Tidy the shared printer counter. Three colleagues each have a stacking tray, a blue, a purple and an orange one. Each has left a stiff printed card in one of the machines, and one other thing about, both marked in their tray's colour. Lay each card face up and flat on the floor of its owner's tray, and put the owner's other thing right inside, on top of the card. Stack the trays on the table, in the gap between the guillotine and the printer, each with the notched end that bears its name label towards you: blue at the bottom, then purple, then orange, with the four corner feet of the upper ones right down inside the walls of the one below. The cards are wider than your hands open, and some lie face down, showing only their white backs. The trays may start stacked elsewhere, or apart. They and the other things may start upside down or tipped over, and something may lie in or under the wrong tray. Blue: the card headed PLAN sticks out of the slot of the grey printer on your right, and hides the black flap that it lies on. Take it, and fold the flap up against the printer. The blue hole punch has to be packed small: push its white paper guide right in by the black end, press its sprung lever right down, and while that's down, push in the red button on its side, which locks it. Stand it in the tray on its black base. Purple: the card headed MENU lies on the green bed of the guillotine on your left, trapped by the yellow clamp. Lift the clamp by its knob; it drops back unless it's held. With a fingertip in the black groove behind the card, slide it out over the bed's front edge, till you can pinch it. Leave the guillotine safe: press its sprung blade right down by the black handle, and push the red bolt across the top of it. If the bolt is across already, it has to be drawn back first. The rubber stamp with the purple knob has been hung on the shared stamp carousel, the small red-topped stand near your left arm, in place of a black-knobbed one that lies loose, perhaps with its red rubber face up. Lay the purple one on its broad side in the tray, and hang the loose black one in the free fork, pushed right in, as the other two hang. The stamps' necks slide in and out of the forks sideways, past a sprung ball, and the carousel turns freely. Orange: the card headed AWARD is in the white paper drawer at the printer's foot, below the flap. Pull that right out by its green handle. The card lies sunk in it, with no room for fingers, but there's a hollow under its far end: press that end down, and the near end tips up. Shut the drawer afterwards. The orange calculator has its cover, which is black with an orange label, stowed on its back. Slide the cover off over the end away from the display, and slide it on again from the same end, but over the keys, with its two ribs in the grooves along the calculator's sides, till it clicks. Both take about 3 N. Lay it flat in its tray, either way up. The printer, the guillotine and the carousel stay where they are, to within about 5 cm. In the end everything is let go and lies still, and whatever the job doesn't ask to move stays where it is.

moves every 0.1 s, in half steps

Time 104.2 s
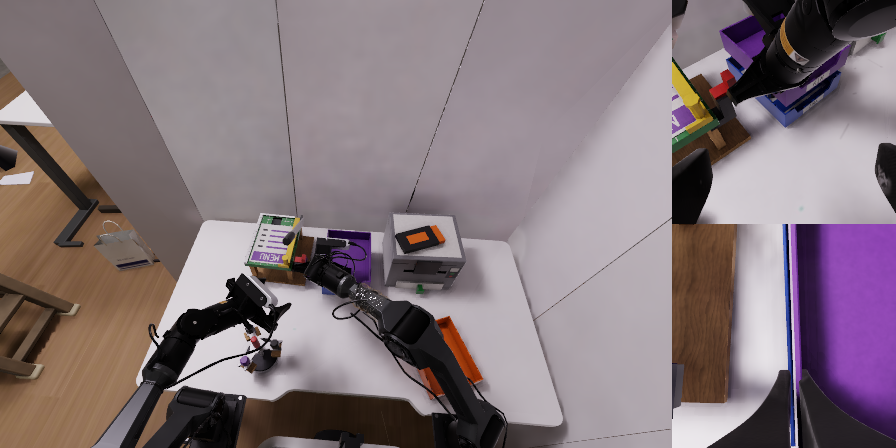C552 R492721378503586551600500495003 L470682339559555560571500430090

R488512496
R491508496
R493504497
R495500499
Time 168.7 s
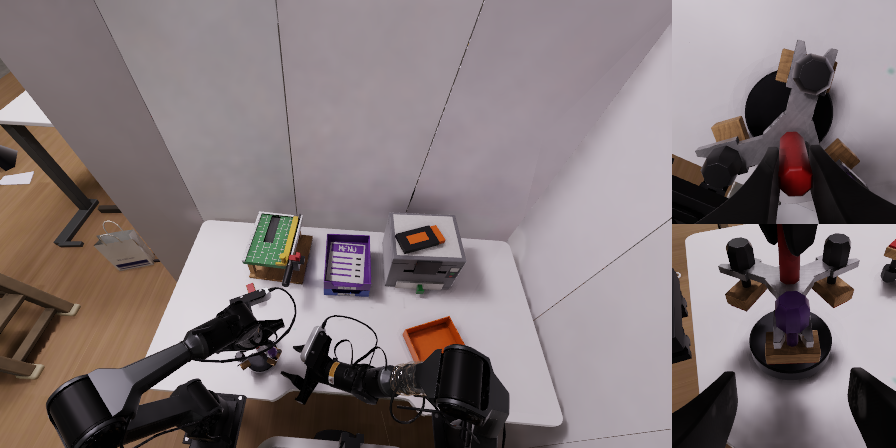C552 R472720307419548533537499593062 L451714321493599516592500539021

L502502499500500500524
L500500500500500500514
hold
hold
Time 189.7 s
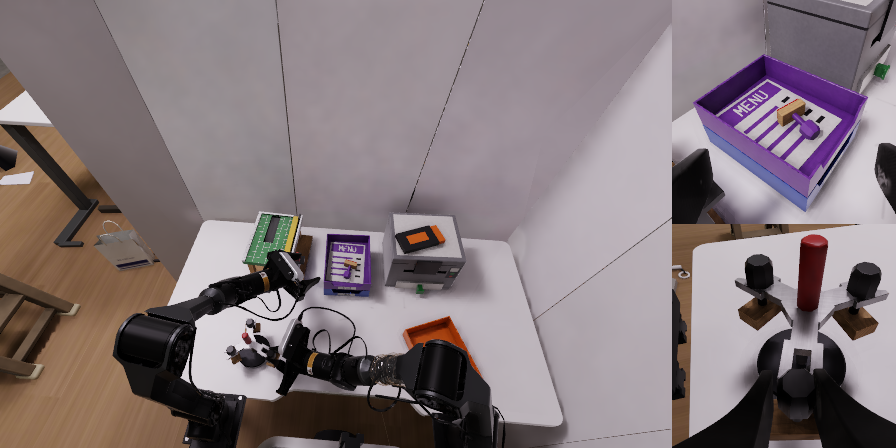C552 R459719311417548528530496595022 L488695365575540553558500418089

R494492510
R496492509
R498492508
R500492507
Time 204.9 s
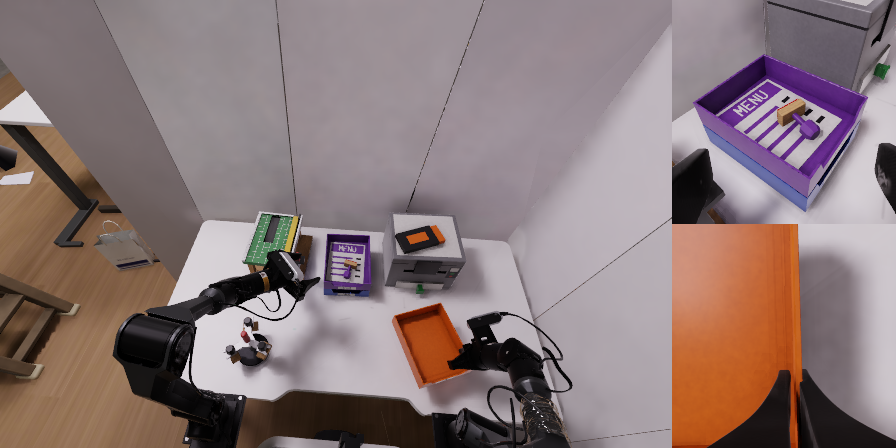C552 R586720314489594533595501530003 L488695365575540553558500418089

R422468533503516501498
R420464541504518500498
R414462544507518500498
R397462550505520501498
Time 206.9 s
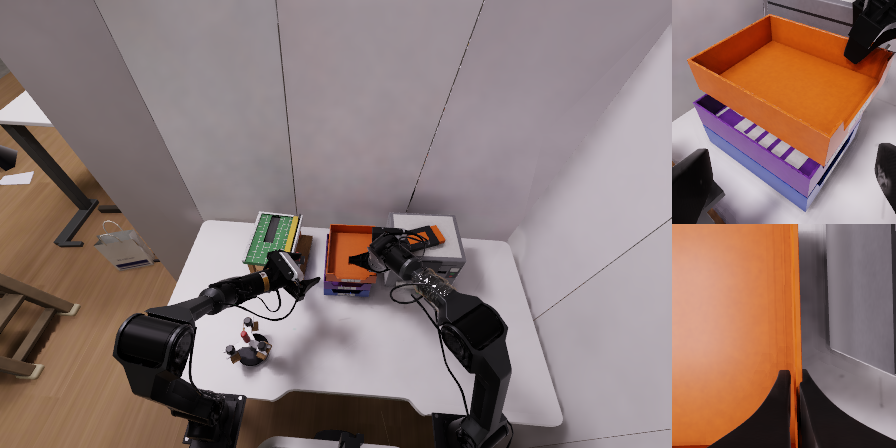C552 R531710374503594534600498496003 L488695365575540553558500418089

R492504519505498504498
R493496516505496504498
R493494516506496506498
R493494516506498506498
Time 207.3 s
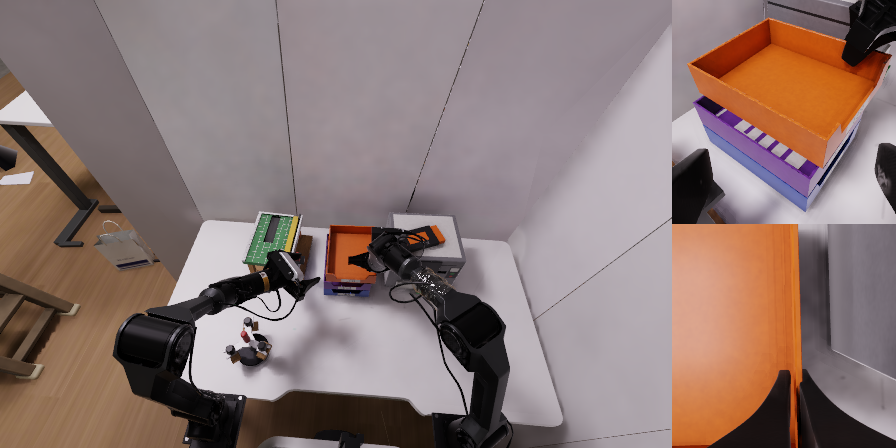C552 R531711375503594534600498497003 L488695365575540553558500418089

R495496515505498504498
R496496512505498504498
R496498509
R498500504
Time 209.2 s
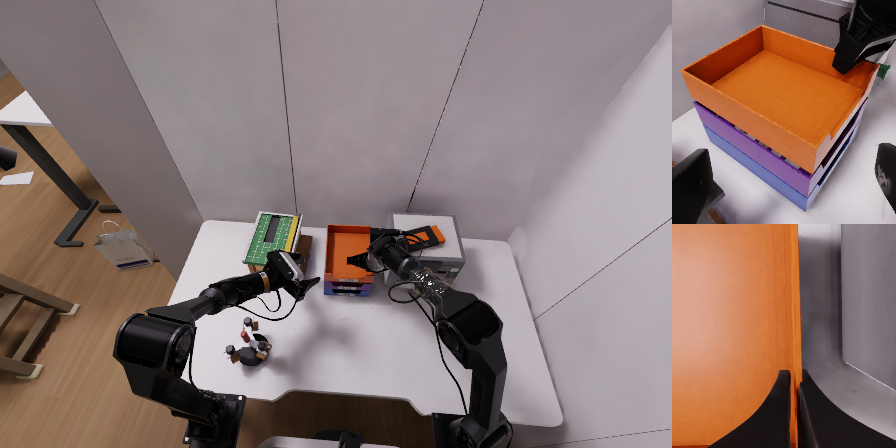C552 R529714377500593535600500499005 L488695365575540553558500418089

R500504496497500499507
R500504496
R501504495
R501504495
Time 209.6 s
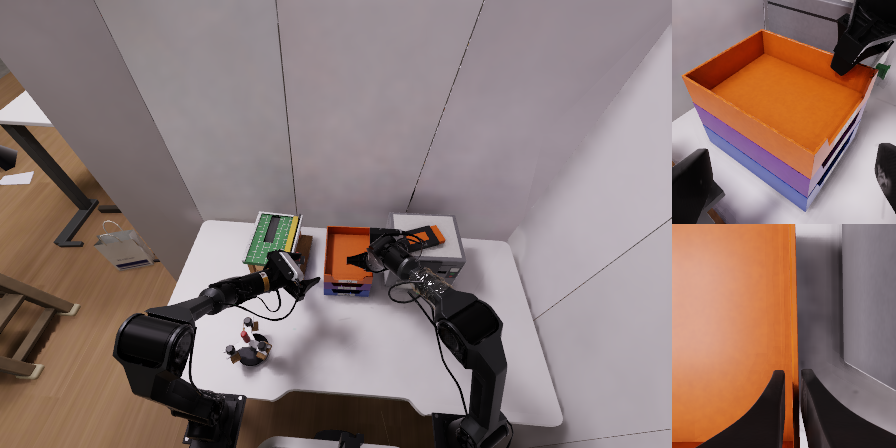C552 R529714377500593536600501499009 L488695365575540553558500418089

R501504497
R502504496
R497504499
R494504501
R490504503
R489504504
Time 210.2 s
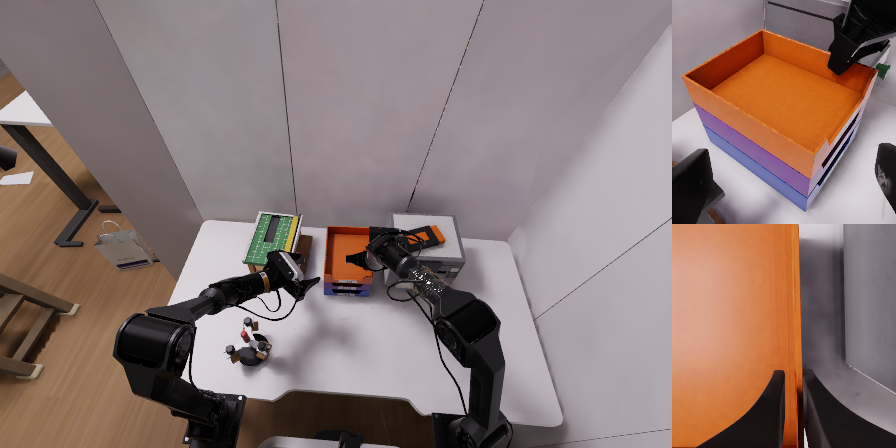C552 R528714378500594535600501498009 L488695365575540553558500418089

R489504504
R486502504
R488502500
R490502499
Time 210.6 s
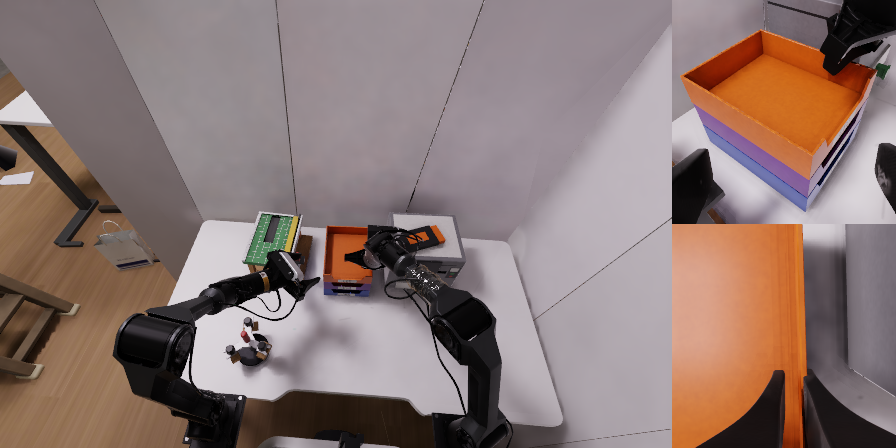C552 R528714379501594535600500498009 L488695365575540553558500418089

R491504496
R491504496
R495504496500500500515
R501504497500500500515
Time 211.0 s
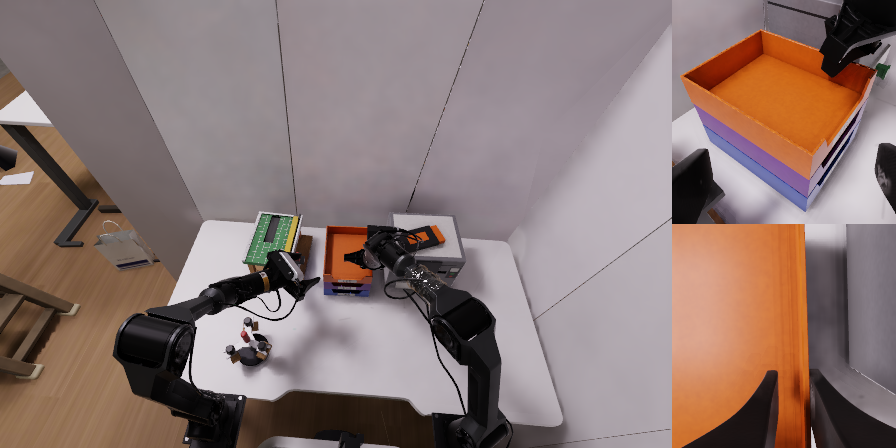C552 R527714379501594535600500497019 L488695365575540553558500418089

R502504496500498500508
R503504498
R503502498
hold
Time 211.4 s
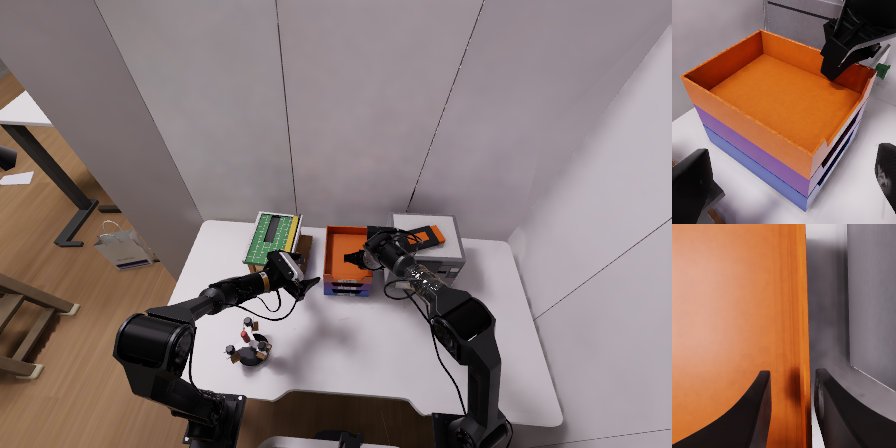C552 R527714378501594534600500497024 L488695365575540553558500418089

hold
R502472492
R503442482
R510432462502486515520
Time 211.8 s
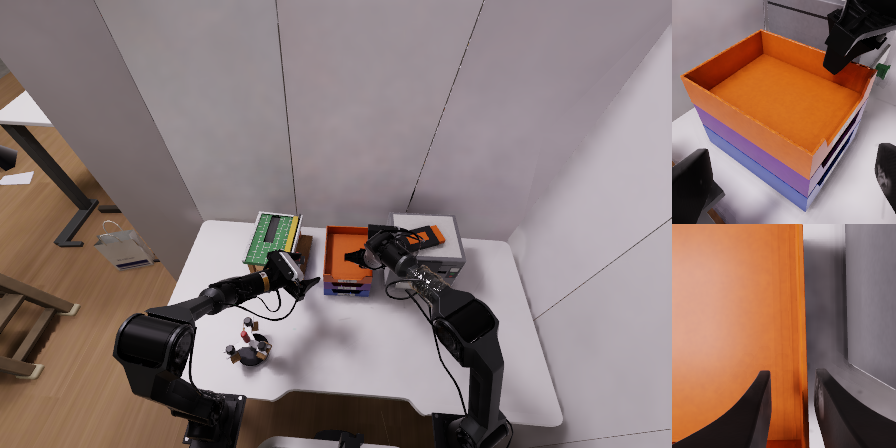C552 R528710377499594535600501498029 L488695365575540553558500418089

R514434445501474530520
R527464444511470538509
R543490456520476542500
R563516469535490535500
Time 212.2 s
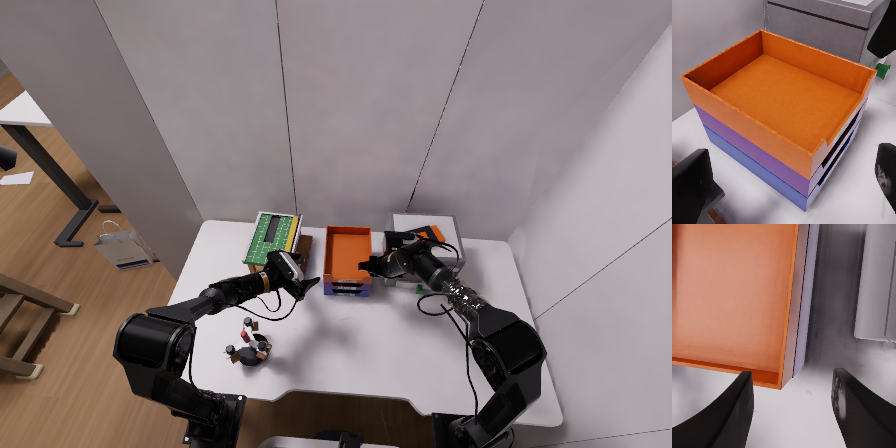C552 R533705366476589538597521513043 L488695365575540553558500418089

R576528483542500528500
R586548500545510513500
R593564512543516498500
R602572511534522482500
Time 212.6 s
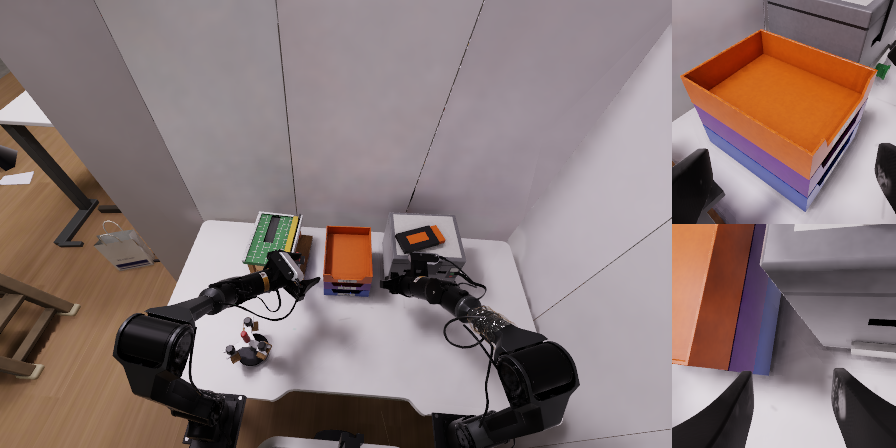C552 R544712364469578554595527514043 L488695365575540553558500418089

R611570506525524471500
R613566493513526464500
R610566481505524462500
R592552478500518465500
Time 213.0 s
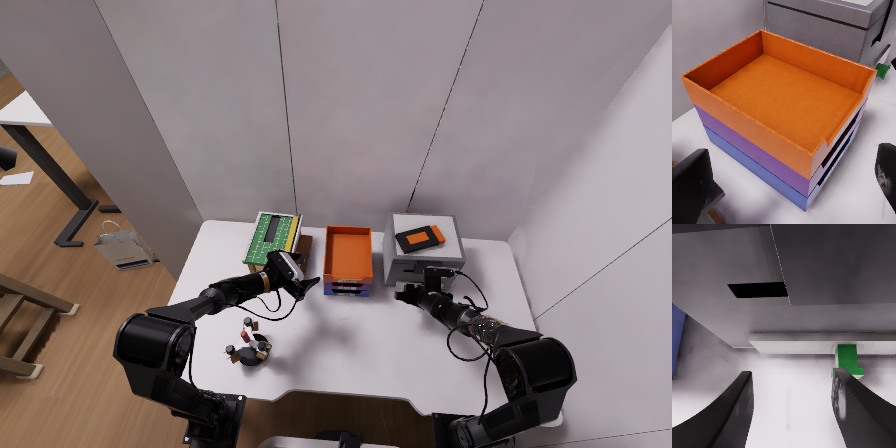C552 R563724363492575566600508503043 L488695365575540553558500418089

R571538479498514473500
R539520488498508485500
R520512495498504492500
R511508498
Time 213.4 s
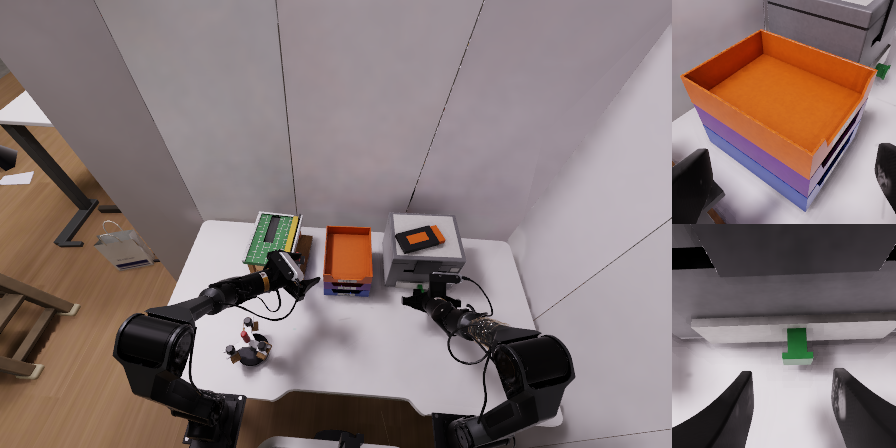C552 R569727361501575566600500498043 L488695365575540553558500418089

R508508498
R506508499
R506508499
R506506499
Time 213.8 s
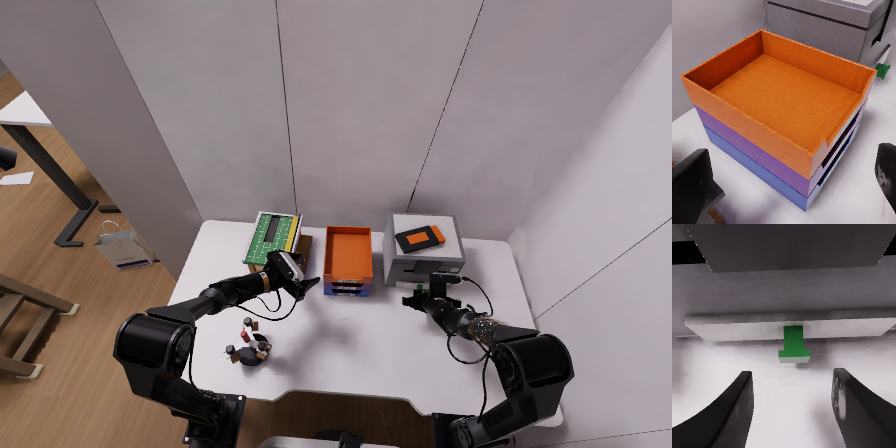C552 R569728361502576565600500498043 L488695365575540553558500418089

R503502498
hold
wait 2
R501518513
R500534528
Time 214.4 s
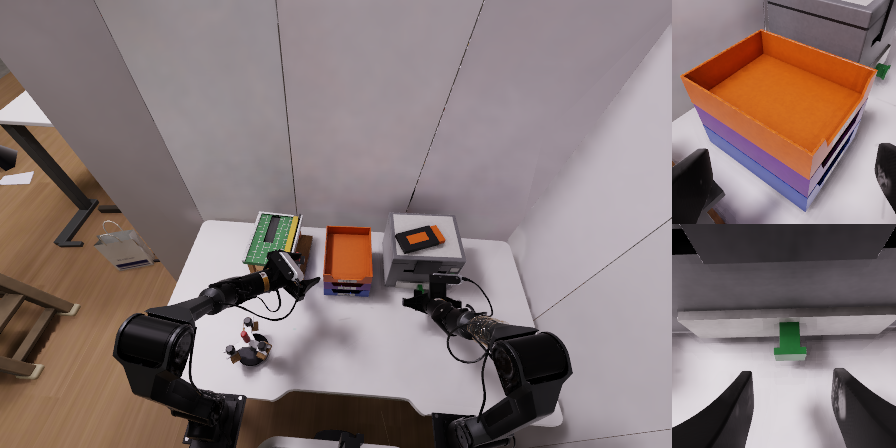C552 R570730361502577564600499498043 L488695365575540553558500418089

R499540538
R499534545
R499524540505500501500
R498516536505500501500
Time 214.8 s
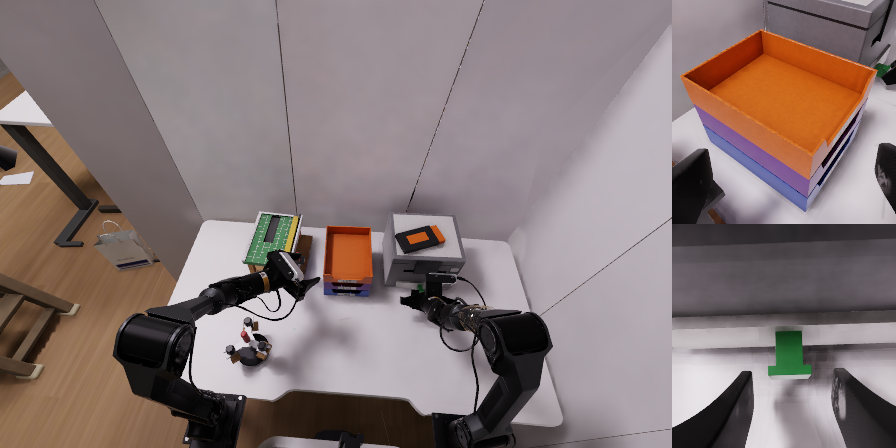C552 R570738365503577563600499497043 L488695365575540553558500418089

R498504524505500501500
R499496517
R498492513
R498492513
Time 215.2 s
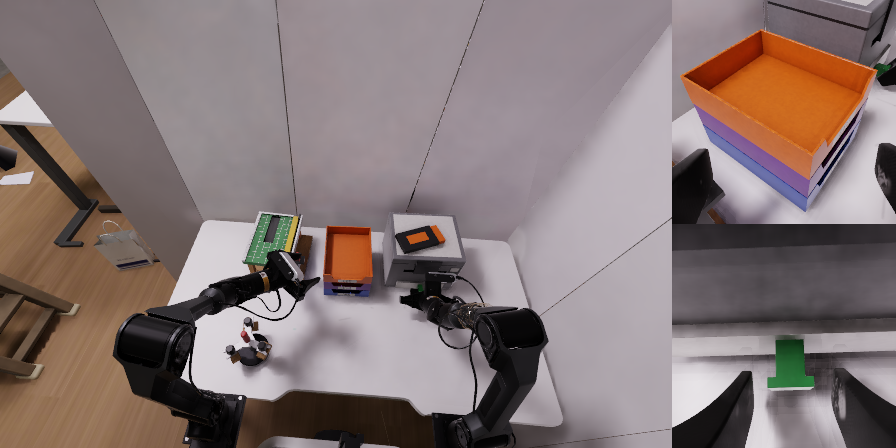C552 R570738367502577564600499498043 L488695365575540553558500418089

R498492513504500502495
R497494511504500502495
R498494508503500501490
R500498504502500499490
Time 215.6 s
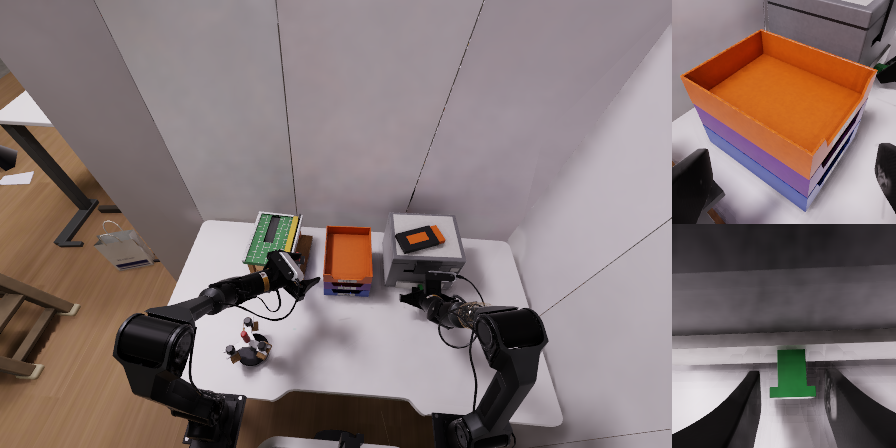C552 R570738368502576565600500497035 L488695365575540553558500418089

R499498503502500499490
R500500500500500500490
R500500500500500500490
R504500500500502500490
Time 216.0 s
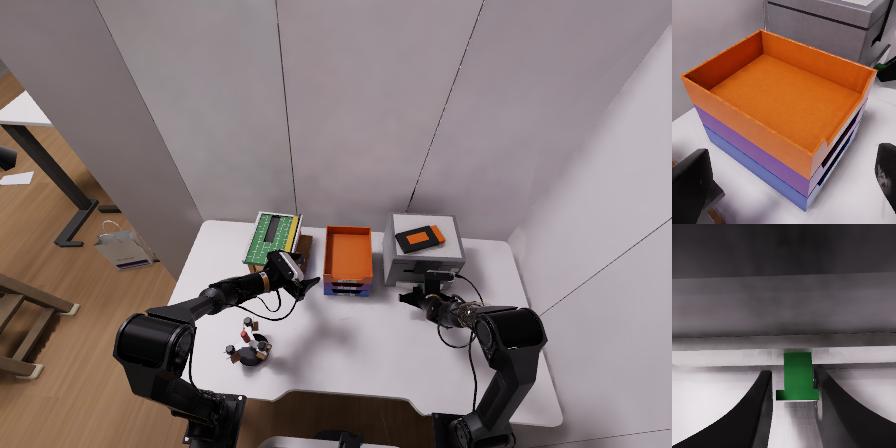C552 R569738368502576565600499498022 L488695365575540553558500418089

R504500500500502500490
R504500500500502500495
R504500500500500500495
R503502475497500499495
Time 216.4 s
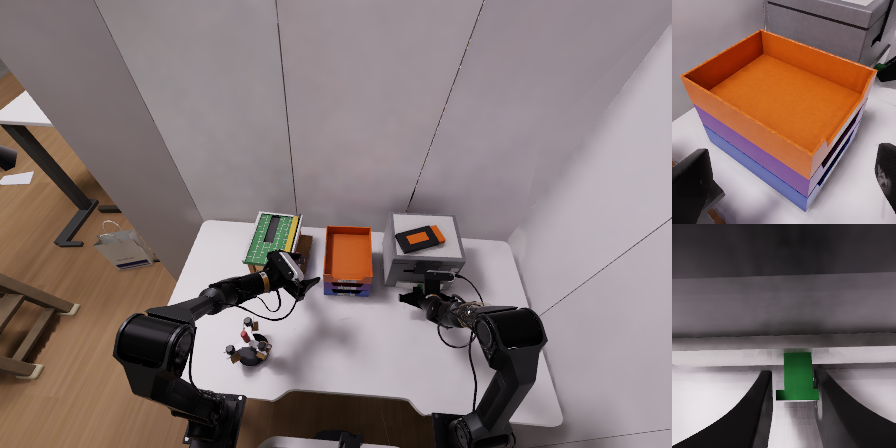C552 R569738368502576565600499498022 L488695365575540553558500418089

R503502450496502500505
R501504423493502500500
R500504409491502501500
R500504407489502502500
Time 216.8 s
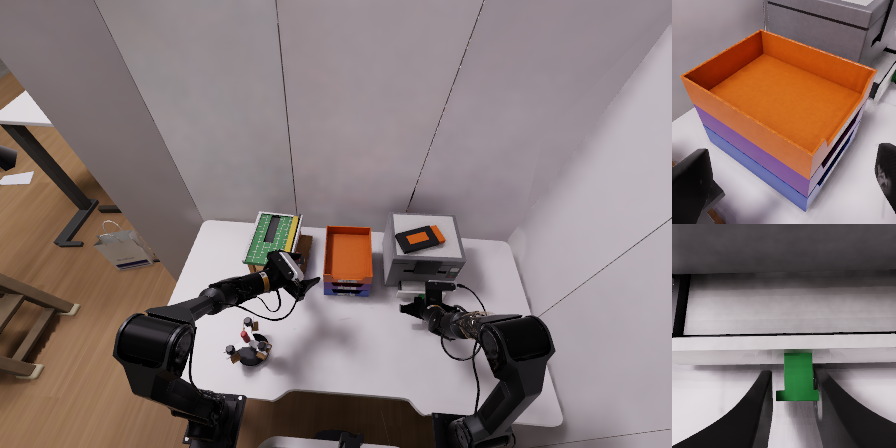C552 R569738358502578563600499499022 L488695365575540553558500418089

R499504405489502502500
R499504405489502502500
R501504404489502502500
R501504404489502502500
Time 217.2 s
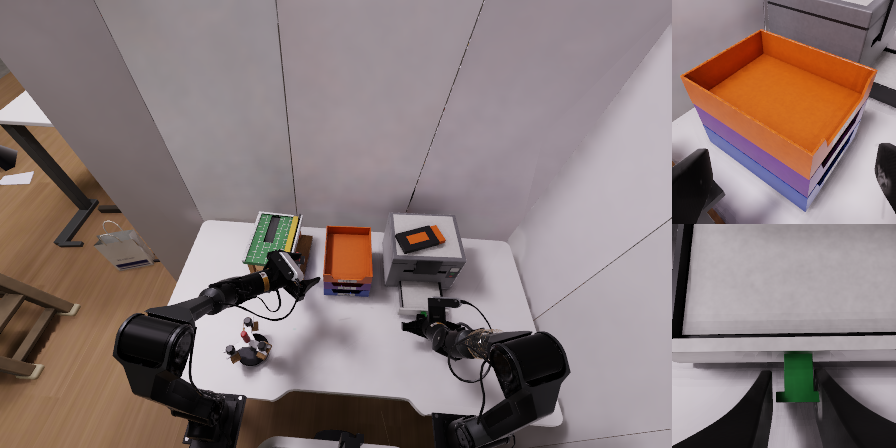C552 R569738343501581559600499500022 L488695365575540553558500418089

R501504404489502502500
R499504412491502501500
R498504422491502501500
R497504437494502501500
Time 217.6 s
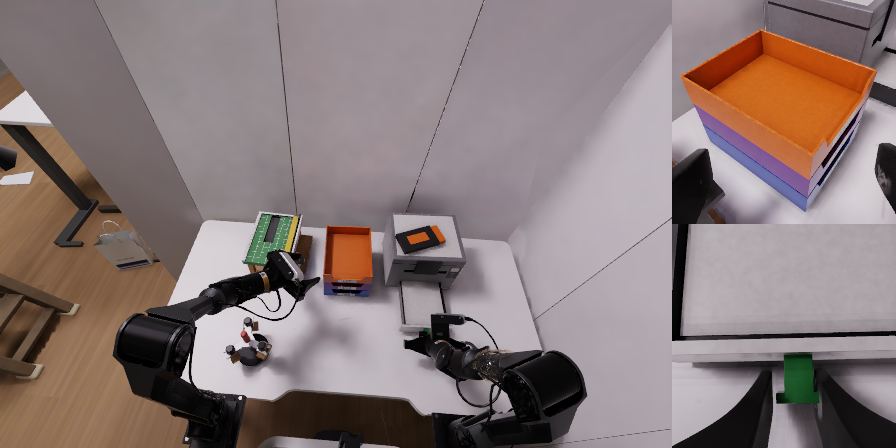C552 R569738332502583556600499499022 L488695365575540553558500418089

R499504447494502501500
R498504466
R498504478
R501502486
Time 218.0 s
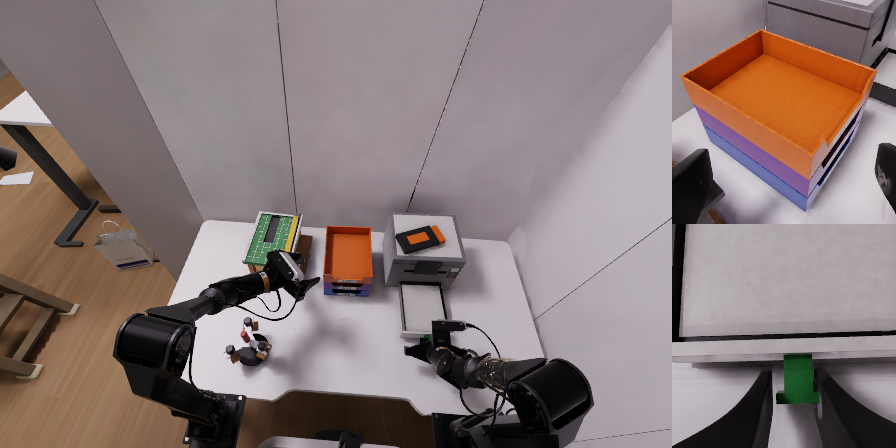C552 R569738327502584554600499498022 L488695365575540553558500418089

R499504487
R499504487
R499502487
R500502488
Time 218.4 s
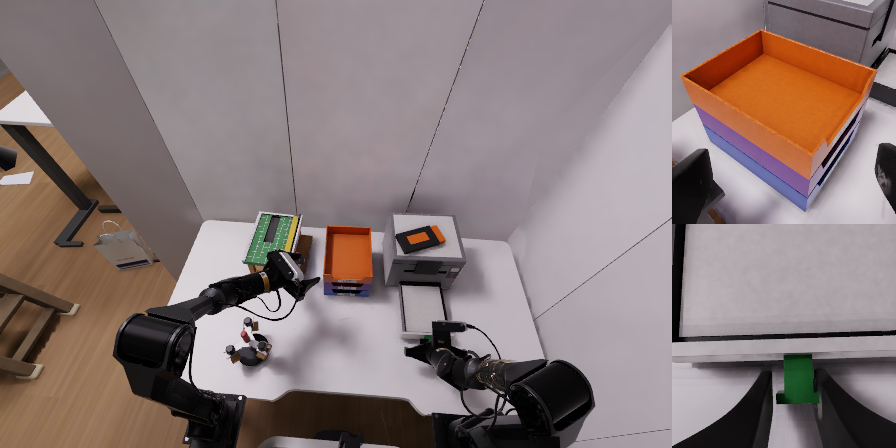C552 R569738326502584554600499498022 L488695365575540553558500418089

R500504493
R500502496
R500502496
R500502496
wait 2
R499502498500500500518
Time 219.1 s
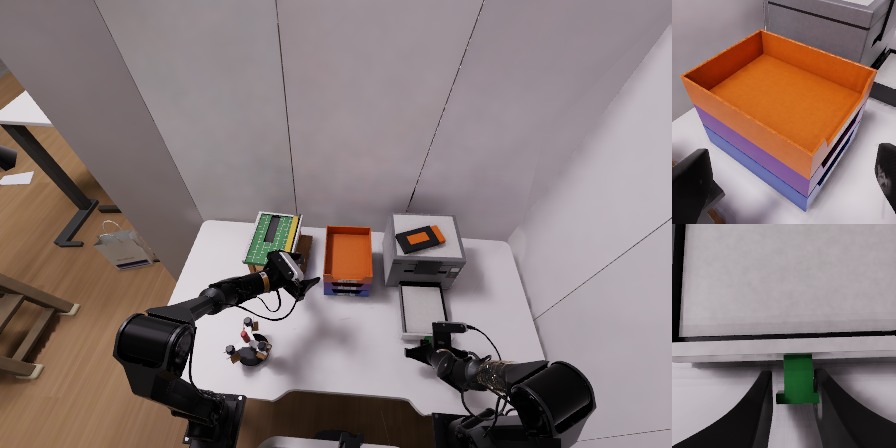C552 R569738326502584554600499498026 L488695365575540553558500418089

R499502498500500500518
R498500501500500500511
R498496508
R496496509
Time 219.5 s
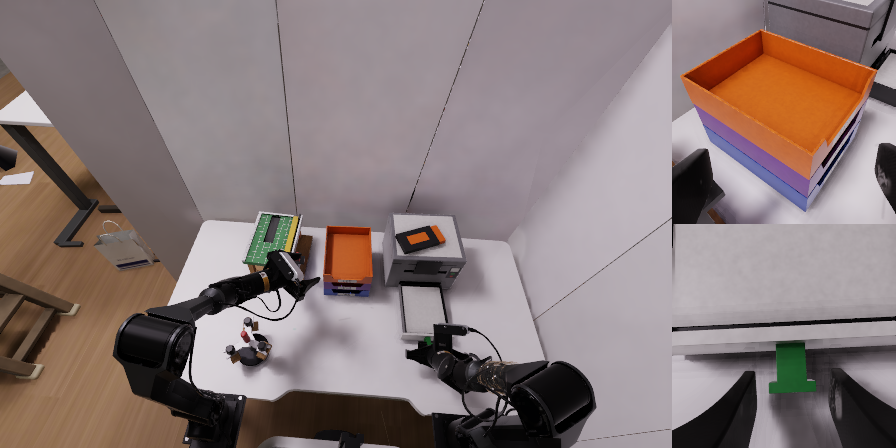C552 R569739325502585553600499497040 L488695365575540553558500418089

R495496508
R496476509507498500500 L507520480503504517460
R498456508509498499500 L513542460506508534460
R494436522514496501500 L538578450506516561460
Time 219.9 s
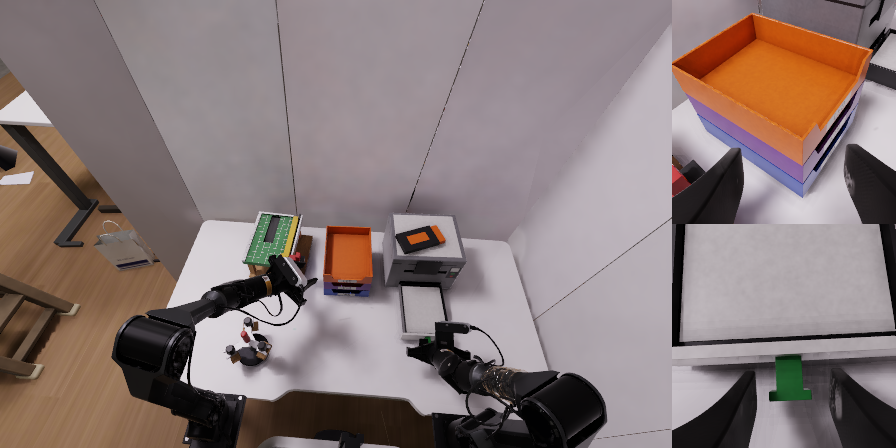C552 R570734326503582557600499496040 L490700362572547551555506417048

R491430536519496500500 L558600449505522579471
R489436572523492500500 L587604467508520584484
R489444602526490501500 L607600488511518584500
R491454617524488502495 L607580488516514574500
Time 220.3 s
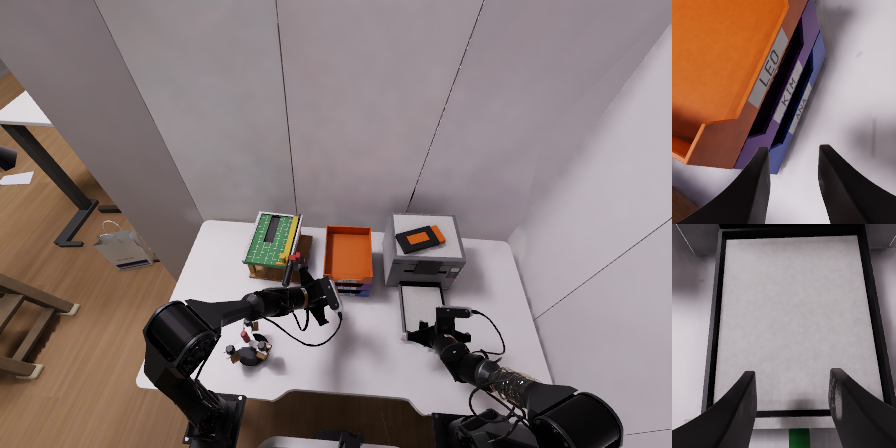C552 R568724338501574567600499500039 L506718355550574545534531411026

R493476579514490503495 L584546492521506550500
R493484574511488503490 L594532490532504546500
R501492576507486500490 L619514478547506540500
R506492592507484500490 L639502456556506539500
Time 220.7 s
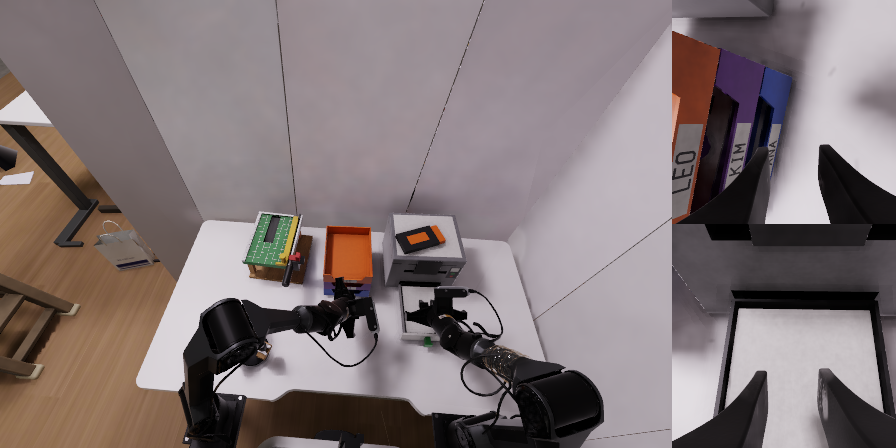C552 R568721352496569572600500505026 L524726350533576556517553417026

R517504588503484501490 L644488444557504529500
R526514578499484498490 L647476445557502522500
R531522560495486499490 L638474450550500517500
R535526547492488495492 L630474453544500516500
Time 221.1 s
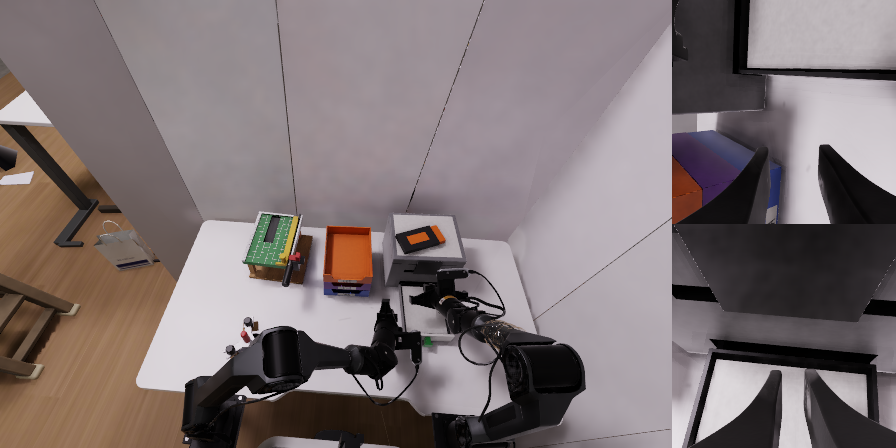C552 R572723365491569572599500513010 L550725340527561574506576436026

R524518525493492497494 L609484452533498516500
R513510511496496498495 L594492451526496517500
R507504503 L566500454516494516500
R504502502 L545502459511496514500
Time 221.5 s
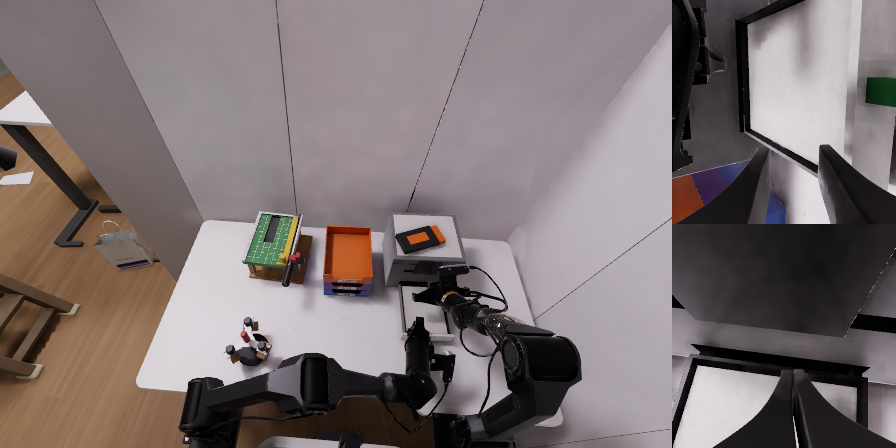C552 R574724367489570570599500515000 L567726332523553582500584446026

R505502501 L518500475508496509500
R505502501 L504496491506496506500
R503502501 L497492499
L497490502
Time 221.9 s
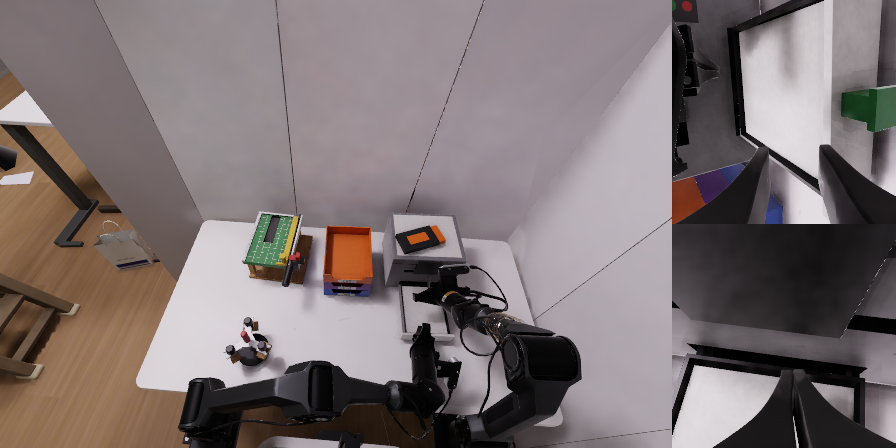C552 R575725367490571570599499515000 L568727330521552583497585447026

L498490501
L498490501
L500492500
L500494500
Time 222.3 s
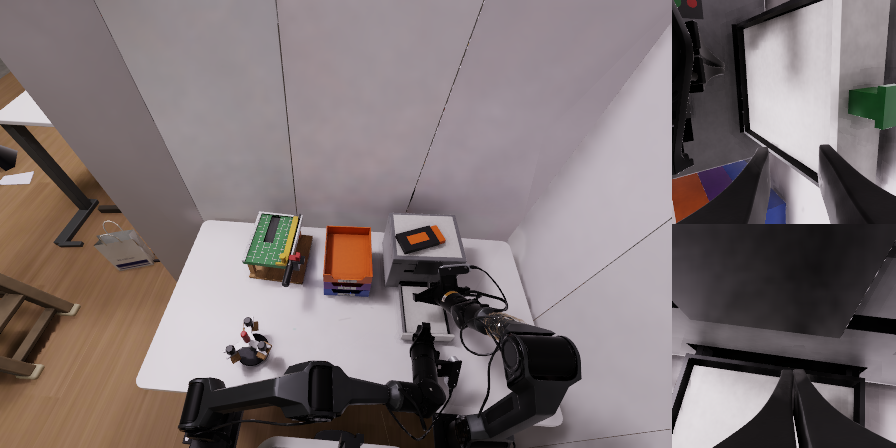C552 R575725367490571570599499515000 L568726331520551583498585448026

hold
hold
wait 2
R502516499
R503534498
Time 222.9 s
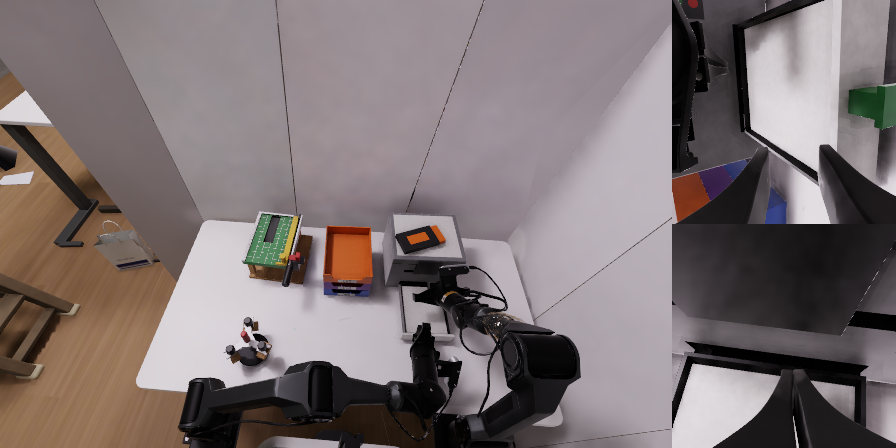C552 R575726367490571569599499515000 L568726330520551584498585448026

R504540500
R504538500
R504530500
R504524500
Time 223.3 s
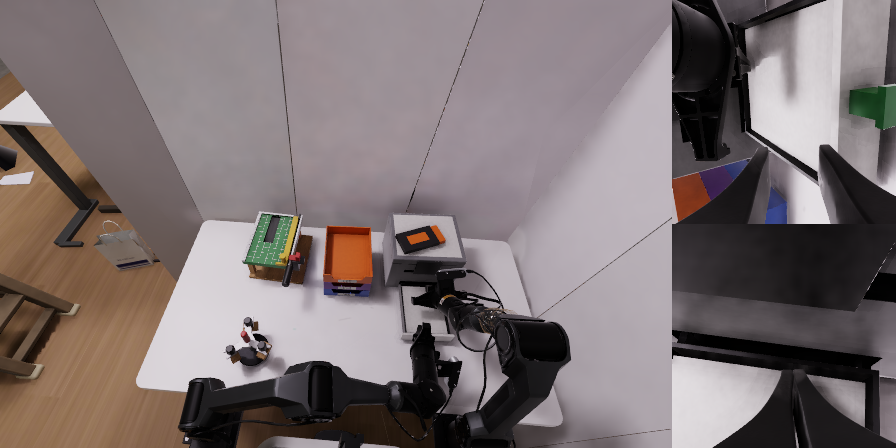C552 R575732367489571569599500516000 L568726330520551584498585448026

R503522498
R505520497
R505514497
R504508495
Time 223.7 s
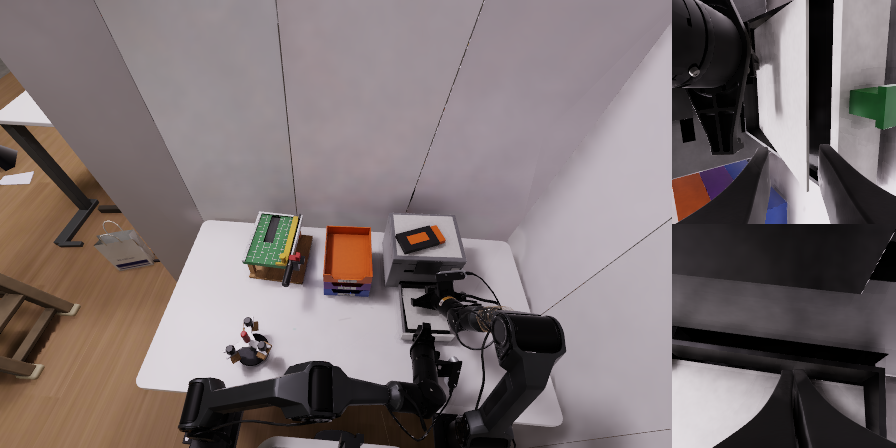C552 R575735368489571569599500516000 L568726330520551584498586448026

R503504493
R501502495
R501502495
R501502495
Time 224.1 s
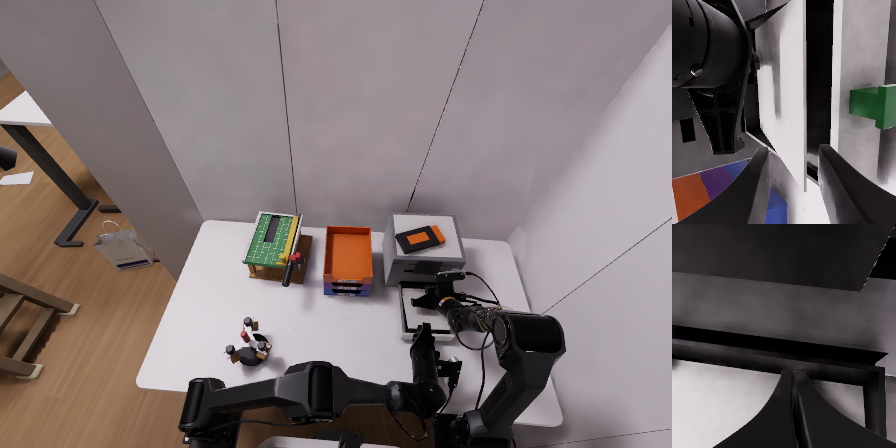C552 R575735368489571570599500516000 L568726330520551584498586448026

R501502495
hold
hold
hold
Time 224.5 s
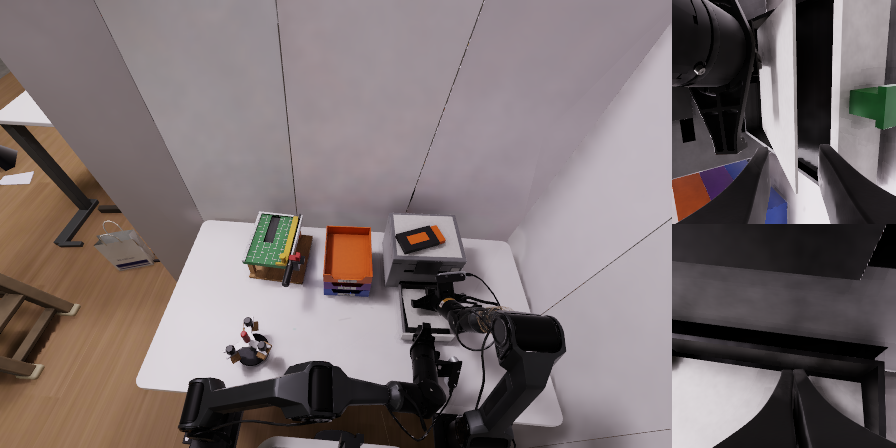C552 R575735367489571570599499516000 L568726330520551584498586448026

hold
R502502499
R502504499
R502504499
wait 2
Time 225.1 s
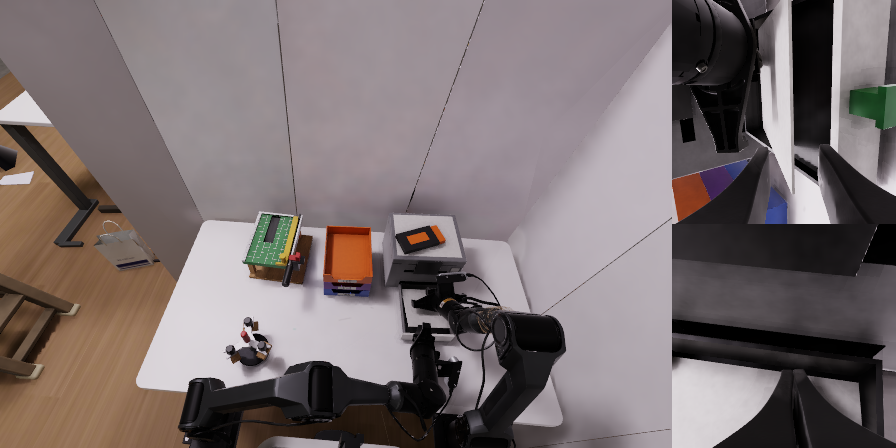C552 R576736367490571570599499515000 L568726330520551584498586448026

hold
L506506510506502499500
L511512522511502498500
L512516532509502499500
L510516541
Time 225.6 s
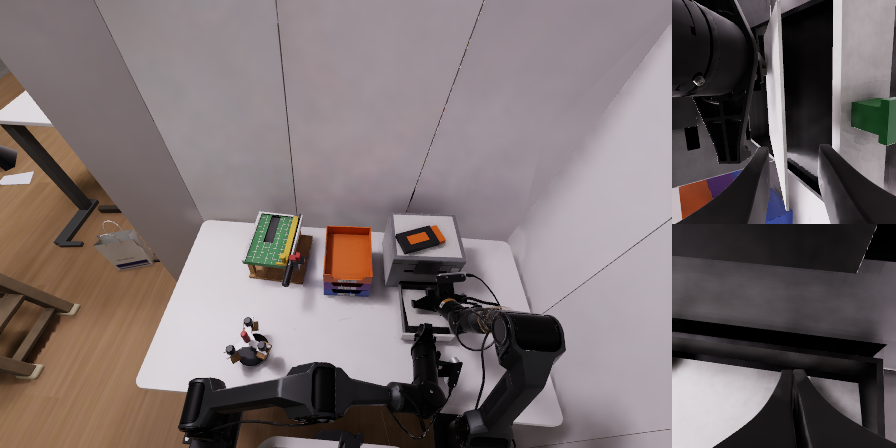C552 R576736367490571570599500515000 L569727332521547586497588452026

L509514543
L509512543
L509510527
L506508515
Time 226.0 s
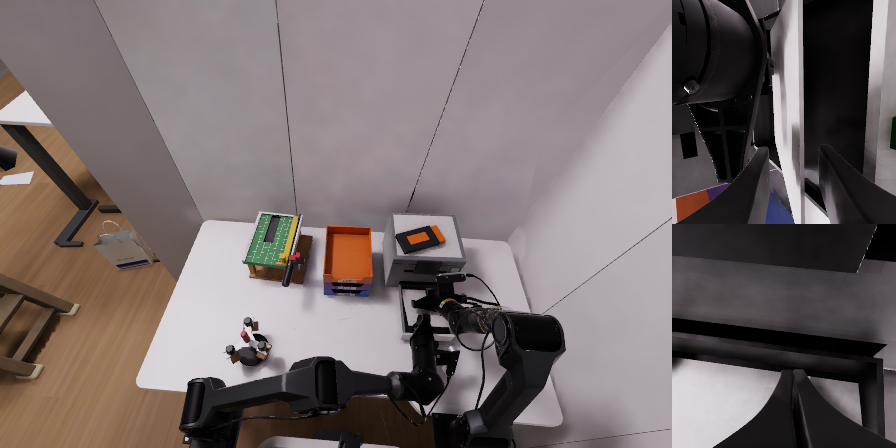C552 R576736367490571570599500515000 L570728339520547586498588453026

L507506503
L506504499
L504504500
L504504500
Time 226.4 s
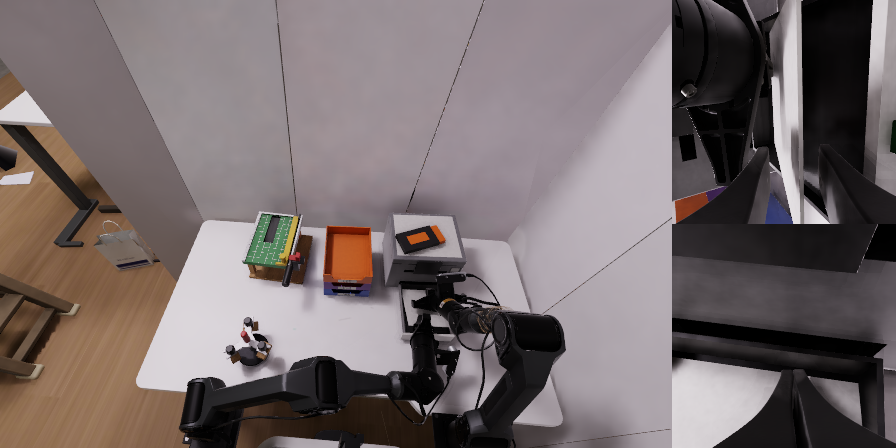C552 R576736367490571570599500515000 L570729339520547586497588453026

L503502501499502498474
L501502502499500498474
L498502501500500500489
L499508498
